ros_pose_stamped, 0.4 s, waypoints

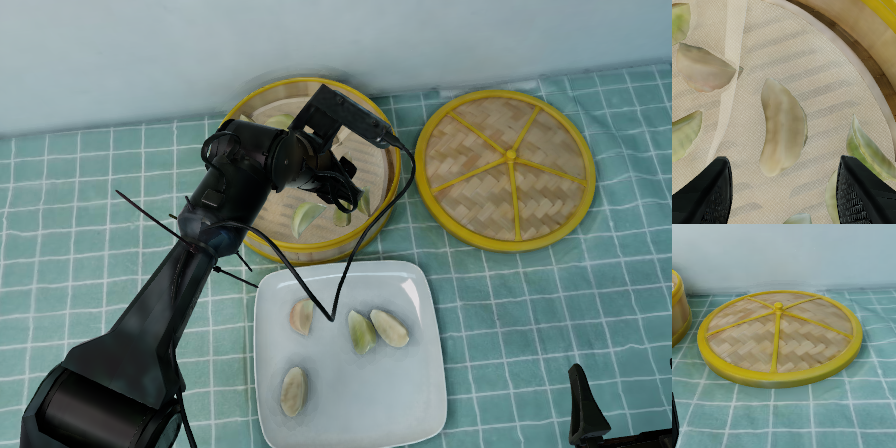R 181 -295 168, 97 -2 -22, -2 -100 -1, 99. L 489 -31 98, 35 -33 -88, -71 -70 -2, 43. Camera 149 8 773, 36 -5 -93, -14 -99 0
right_pose: {position: {x: 0.1813, y: -0.2949, z: 0.1682}, orientation: {x: 0.782, y: -0.012, z: 0.623, w: 0.001}}
right_gripper: {position: 0.0994}
left_pose: {position: {x: 0.4890, y: -0.0305, z: 0.0984}, orientation: {x: 0.892, y: -0.376, z: 0.233, w: 0.089}}
left_gripper: {position: 0.0435}

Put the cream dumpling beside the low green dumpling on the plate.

right_pose: {position: {x: 0.1813, y: -0.2949, z: 0.1683}, orientation: {x: 0.782, y: -0.011, z: 0.623, w: 0.002}}
left_pose: {position: {x: 0.5114, y: -0.0526, z: 0.0371}, orientation: {x: 0.892, y: -0.381, z: 0.227, w: 0.088}}
left_gripper: {position: 0.0434}
